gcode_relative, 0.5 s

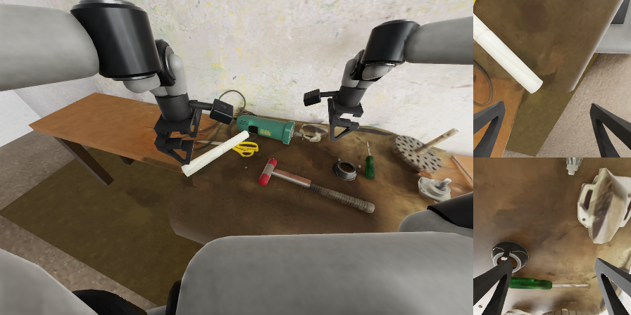R 477 -230 100, 3 -1 -100, 95 -31 4, 88. L 356 179 153, 3 0 -100, -100 1 -3, 89. Base. Camera 62 61 411, 70 2 -72, -1 -100 -3

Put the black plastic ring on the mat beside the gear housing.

T1 G91 G1 X-49.3 Y-13.3 Z-0.8 A-0.1 B0.8 C0.1 S88.5
M100 (base) 0.3 0.0 0.1
